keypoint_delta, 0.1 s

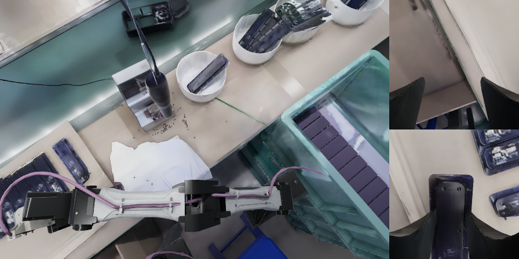R -358 674 -58, -63 75 -19, -33 -4 94, 36. L -473 582 -317, -51 85 -9, -17 0 98, 72. Camera 759, 0 96 27, 100 0 0

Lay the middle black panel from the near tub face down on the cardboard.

R492496487496493502504495460 L500500500499500504501500496
